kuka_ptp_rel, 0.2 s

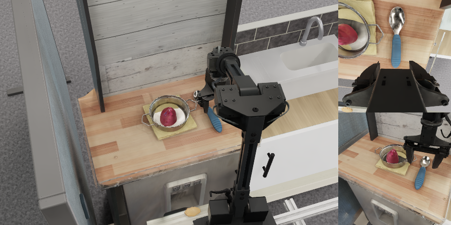R joints -13 8 23 3 57 -23, 284 -66 79, 0 0 -100, 14 -99 0, 49. Camera -283 225 897, 56 -18 -81, -30 -96 0

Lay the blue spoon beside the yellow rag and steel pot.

END
